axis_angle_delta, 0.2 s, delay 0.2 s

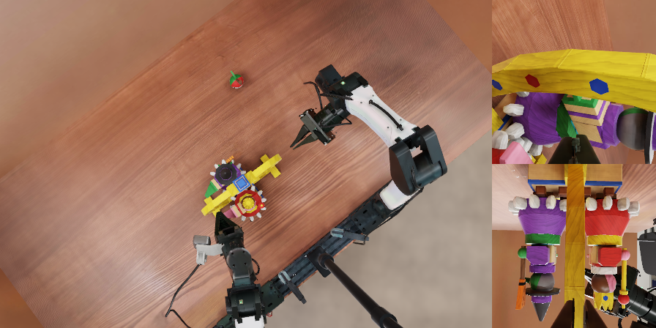R 293 -136 162, -2 88 -47, -100 -1 2, 5. L 268 140 163, 86 -23 -46, 39 -30 87, 0. Camera 253 65 1273, 7 -6 -100, -61 -79 0

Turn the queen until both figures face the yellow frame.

right position: 0.0 0.0 0.0; rotation: -0.84 0.41 0.34 0.1; gripper: 0.6
left position: 2.3 -2.0 -2.7; rotation: -0.96 0.23 0.15 14.1
